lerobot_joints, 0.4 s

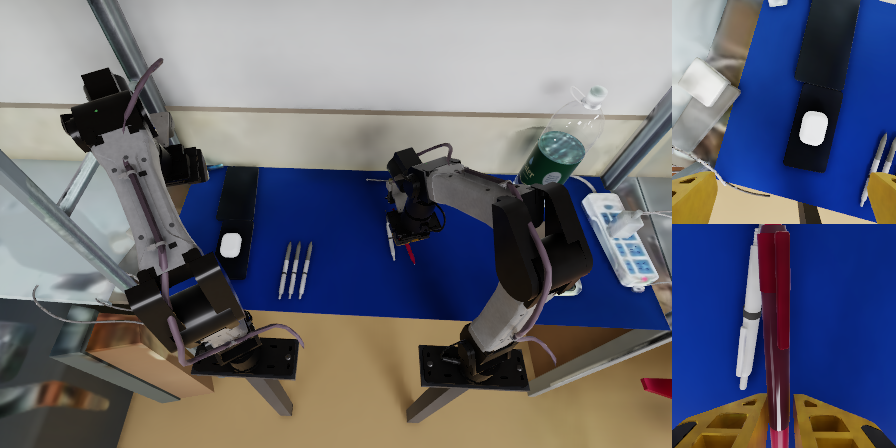R joints 25 94 60 -51 0 8, 267 -103 57, 7 4 -100, 31 -95 -1, 11. L joints 32 76 90 -82 7 15, 241 353 278, 39 10 -91, 26 -97 0, 76. Camera -198 32 828, 54 3 -84, 5 -100 -1
{"right_j1.pos": 25.2, "right_j2.pos": 94.3, "right_j3.pos": 59.8, "right_j4.pos": -50.8, "right_j5.pos": 0.4, "right_j6.pos": 7.5, "right_grip.pos": 11, "left_j1.pos": 31.6, "left_j2.pos": 75.5, "left_j3.pos": 89.9, "left_j4.pos": -81.5, "left_j5.pos": 7.4, "left_j6.pos": 15.3, "left_grip.pos": 81}

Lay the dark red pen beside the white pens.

{"right_j1.pos": 31.1, "right_j2.pos": 94.3, "right_j3.pos": 68.3, "right_j4.pos": -58.4, "right_j5.pos": -0.6, "right_j6.pos": -5.2, "right_grip.pos": 5, "left_j1.pos": 31.6, "left_j2.pos": 75.5, "left_j3.pos": 89.9, "left_j4.pos": -81.5, "left_j5.pos": 7.4, "left_j6.pos": 15.3, "left_grip.pos": 82}
